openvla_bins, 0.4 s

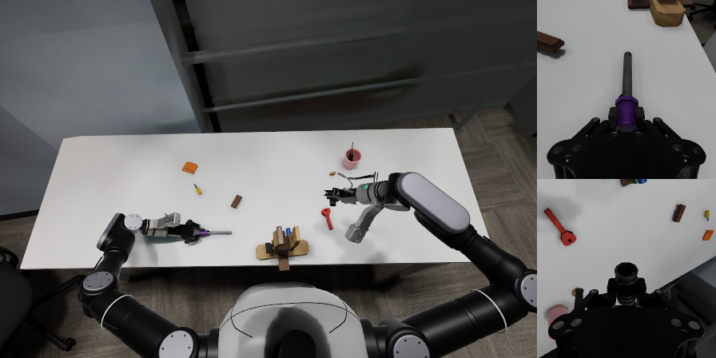R 205 58 944, -42 12 90, -87 -32 -37, 20. L -260 211 1172, 87 19 46, 4 90 -43, 17. Camera 1159, -2 -43 -90

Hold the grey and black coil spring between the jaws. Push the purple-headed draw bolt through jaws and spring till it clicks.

113 133 128 134 122 70 0 128 128 128 128 128 128 0
